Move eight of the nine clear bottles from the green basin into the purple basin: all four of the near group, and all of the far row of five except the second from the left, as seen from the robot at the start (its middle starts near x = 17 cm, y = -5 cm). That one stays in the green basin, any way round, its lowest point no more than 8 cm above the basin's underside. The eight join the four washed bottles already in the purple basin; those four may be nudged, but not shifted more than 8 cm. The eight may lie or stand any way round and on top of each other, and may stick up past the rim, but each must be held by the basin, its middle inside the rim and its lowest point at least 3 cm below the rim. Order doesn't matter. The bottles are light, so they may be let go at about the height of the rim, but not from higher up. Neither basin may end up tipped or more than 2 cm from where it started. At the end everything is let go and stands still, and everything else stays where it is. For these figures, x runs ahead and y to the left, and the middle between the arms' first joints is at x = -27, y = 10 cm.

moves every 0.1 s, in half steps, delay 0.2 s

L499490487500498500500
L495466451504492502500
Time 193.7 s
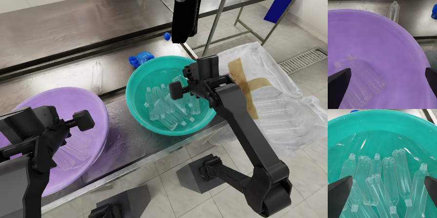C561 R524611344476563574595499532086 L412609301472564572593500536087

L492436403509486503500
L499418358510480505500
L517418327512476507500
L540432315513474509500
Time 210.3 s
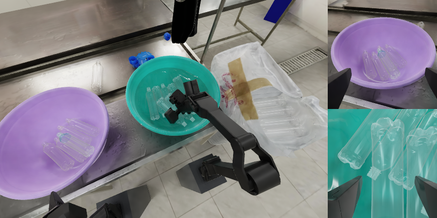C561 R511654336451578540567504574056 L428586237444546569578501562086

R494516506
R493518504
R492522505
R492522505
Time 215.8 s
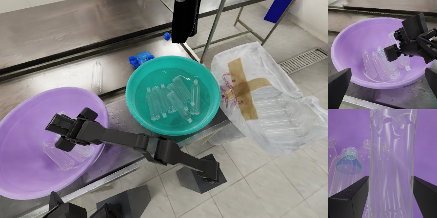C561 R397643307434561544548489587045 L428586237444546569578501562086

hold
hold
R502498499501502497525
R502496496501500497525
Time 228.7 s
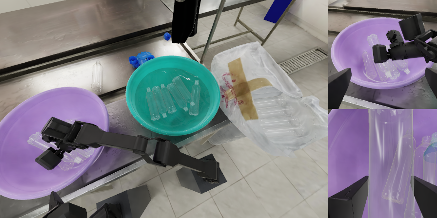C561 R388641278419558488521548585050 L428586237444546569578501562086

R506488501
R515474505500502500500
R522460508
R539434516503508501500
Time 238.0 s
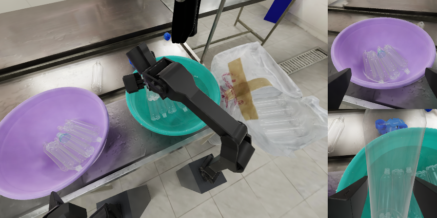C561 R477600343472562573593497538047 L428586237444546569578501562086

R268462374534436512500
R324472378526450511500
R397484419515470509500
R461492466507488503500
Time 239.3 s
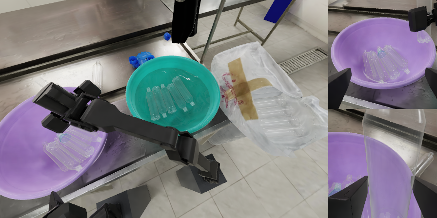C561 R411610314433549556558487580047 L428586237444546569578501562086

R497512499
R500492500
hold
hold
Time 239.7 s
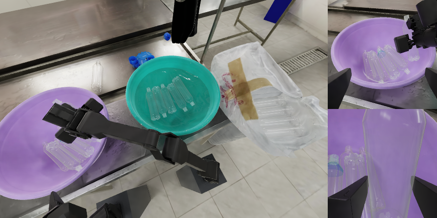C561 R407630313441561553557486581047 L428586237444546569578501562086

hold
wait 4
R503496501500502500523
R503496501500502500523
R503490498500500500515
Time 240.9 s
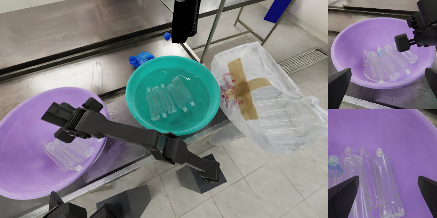C561 R408628312441561553558486580070 L428586237444546569578501562086

R524440489504482524500
R520452494506478527500
R514468500506478527500
R508488502503486515500
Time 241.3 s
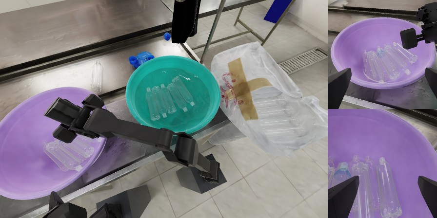C561 R412618310430552549552491585070 L428586237444546569578501562086

R504496500500496504500
hold
hold
hold
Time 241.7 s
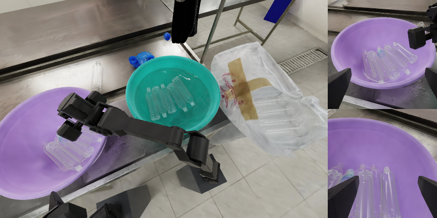C561 R413615310422545544546494588070 L428586237444546569578501562086

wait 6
R509500513502502499500
R537500545501508494500
R579504585504516488500
R622506619504524483500
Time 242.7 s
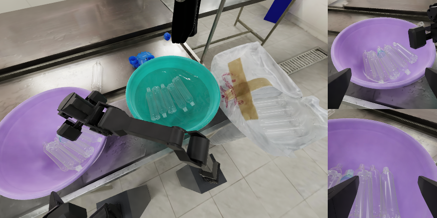C561 R415615312423545545548494588070 L428586237444546569578501562086

R662510636503532479500
R697510635503536475500
R721516621500540471500
R737520597498540471500
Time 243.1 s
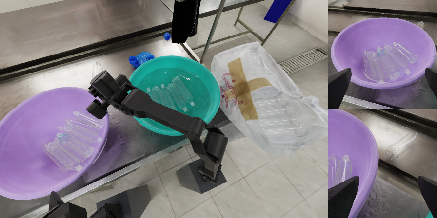C561 R442615336438552559562486577070 L428586237444546569578501562086

R743526567493540471500
R735530536490538473500
R715532509489536476500
R686532489489532479500
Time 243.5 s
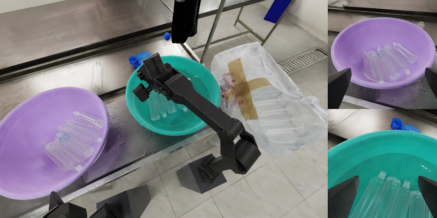C561 R489618353468563571577474559070 L428586237444546569578501562086

R651528479489526483500
R609522477491518489500
R563514483494510494500
R523508492
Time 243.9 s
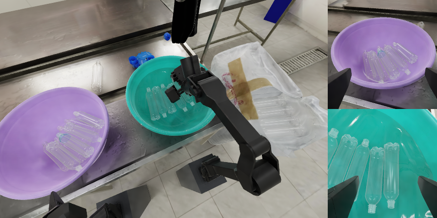C561 R524623351491571570584467544070 L428586237444546569578501562086

R503504498
hold
hold
hold
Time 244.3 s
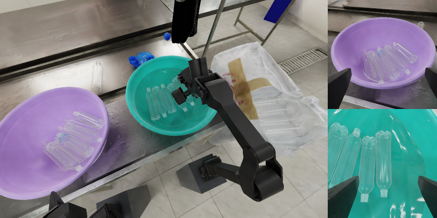C561 R530624349494572569584466542070 L428586237444546569578501562086

R499508506
R497530525
R497558547
R497582562
R499596565500498500500
R503604560
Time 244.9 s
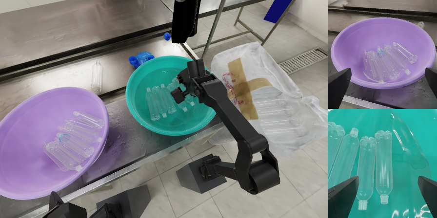C561 R529631356494572569584467542070 L428586237444546569578501562086

R509598547
R509580532500498500500
R506550517
R503522508
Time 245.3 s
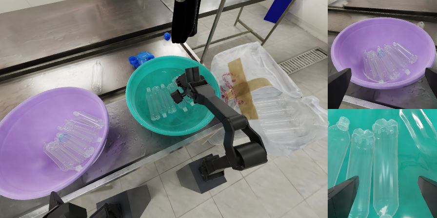C561 R531651366493572569584467543070 L428586237444546569578501562086

R499506503
hold
hold
hold
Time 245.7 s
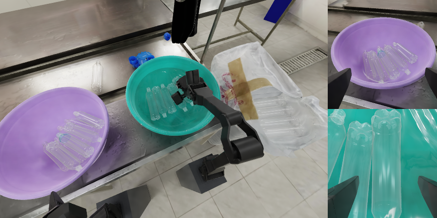C561 R531655368493572569584467543070 L428586237444546569578501562086

R500510507499500498494
R501520513498500497494
R500522512496500498493
R503522512497502499491
R503524515497502499490
R502518511
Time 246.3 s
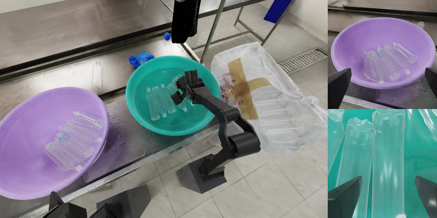C561 R531659370493573568583467544056 L428586237444546569578501562086

R501516509
R502518511
R500522512
R499524510
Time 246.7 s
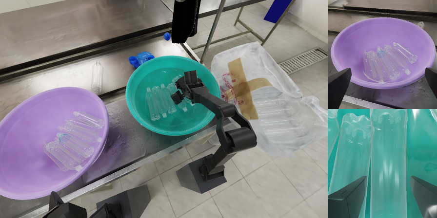C561 R531662372494574567584467544052 L428586237444546569578501562086

R500522512
R500524512
R502516506500500500494
R502508503500500500494
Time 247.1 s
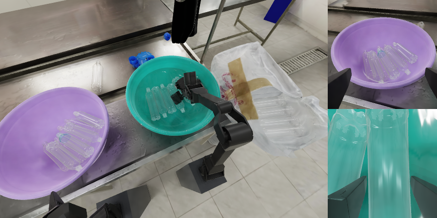C561 R531666374494574567584467543052 L428586237444546569578501562086

R501506502500500500494
R501506502500500500488
R499490491499500498494
R499474484499500498488
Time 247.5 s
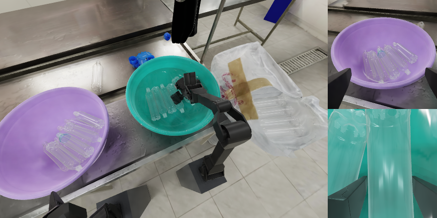C561 R531667375493573568584467544049 L428586237444546569578501562086

R486442471500498500494
R472416461502496503494
R461406461503496505494
R453410464504496502504
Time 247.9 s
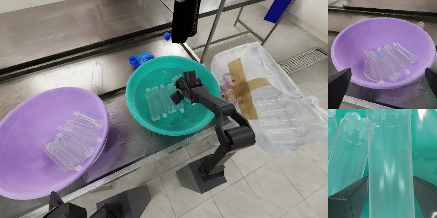C561 R529660371493574567583467545047 L428586237444546569578501562086

R448410467504496502500
R444412469502496503500
R440414474503496505500
R439414475504496502500
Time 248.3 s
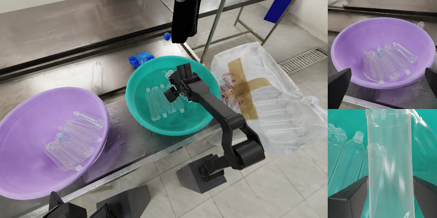C561 R519642364489572569582468546047 L428586237444546569578501562086

R435416477504496502500
R434416479504496502500
R461452487
R488484496
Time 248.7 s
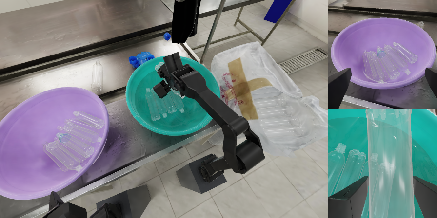C561 R507624360486569570582468548047 L428586237444546569578501562086

R504504502
hold
hold
hold
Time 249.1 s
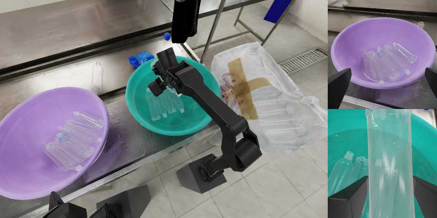C561 R503620359485569571582468548047 L428586237444546569578501562086

R486498500501498502500
R443486496504490507500
R384468489508478512500
R330454472509470518500
R292448447509462521500
R268444414509458525500
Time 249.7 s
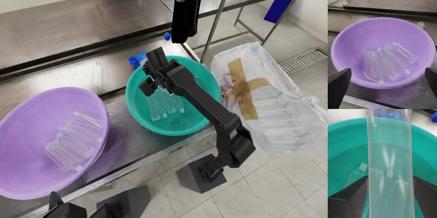C561 R488617358475566571578470555047 L428586237444546569578501562086

R268446384507456526500
R281452356506456527500
R307458341502458525500
R344468344500464522500
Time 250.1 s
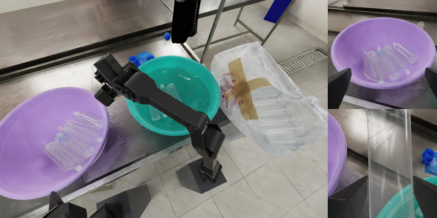C561 R442607339445555563563478574047 L428586237444546569578501562086

R389474369499472517500
R437486417499484510500
R475492469500494504500
R496498498
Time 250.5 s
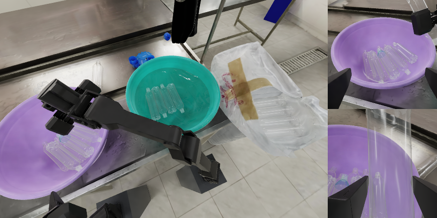C561 R413602311425546548547486587047 L428586237444546569578501562086

R502498503
hold
hold
hold
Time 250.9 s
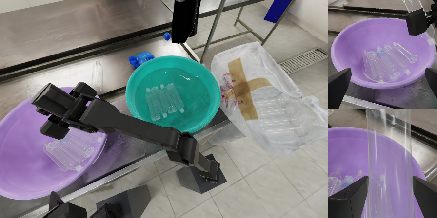C561 R411602309424546547546486588047 L428586237444546569578501562086

hold
R480550494496500493500
R440660474485502476500
R423754455478504459500
R446732457482506461500
R480612477494502483500
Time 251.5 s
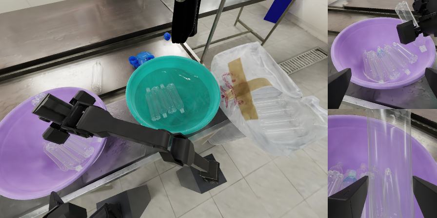C561 R405620306430555545546487588047 L428586237444546569578501562086

R498516497
R499490503
hold
hold
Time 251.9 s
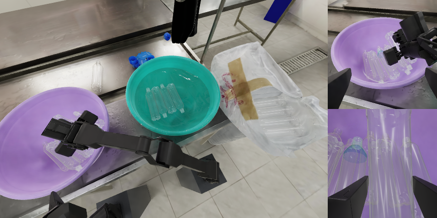C561 R400642301438565543545486588047 L428586237444546569578501562086

hold
hold
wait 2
R503500501501502497523
R503496498501502497523
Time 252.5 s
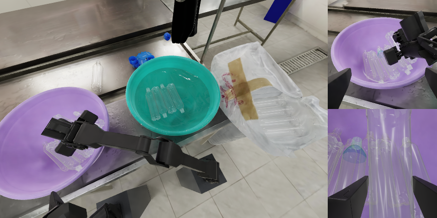C561 R400643302438566543545486588047 L428586237444546569578501562086

R503492498500500500514
R503490498
R511476495
R518458495498498501500
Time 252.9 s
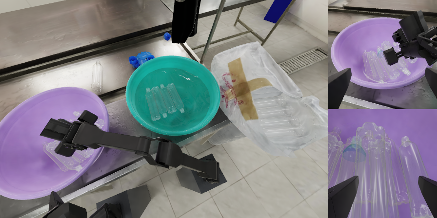C561 R401642301439566543545485588070 L428586237444546569578501562086

R532430501495486508500
R543410508491476513500
R549412521489470516500
R548420526488470518500
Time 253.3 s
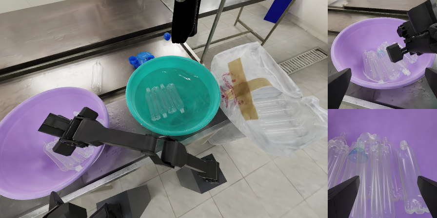C561 R405632301434565538541489591069 L428586237444546569578501562086

R528460518494480509500
R509488506499494503500
hold
hold
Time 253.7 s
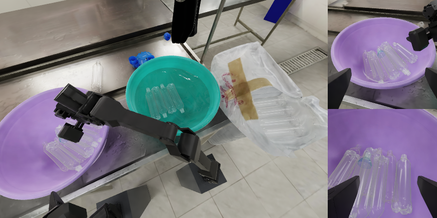C561 R412619305423560522526498596069 L428586237444546569578501562086

hold
hold
R509500511499502498500
R531500544498508497500
R565500586497518492500
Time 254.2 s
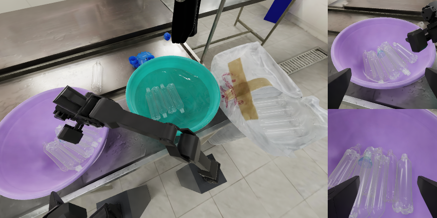C561 R412619305423560522527498596069 L428586237444546569578501562086

R601502623498526489500
R636508641497532485500
R668508649496538483500
R697508642494544483500
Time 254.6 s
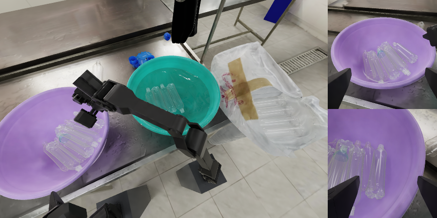C561 R427619324431565532540498592069 L428586237444546569578501562086

R716510625489546483500
R728516598486546483500
R729516571486546485500
R717516541487542487500
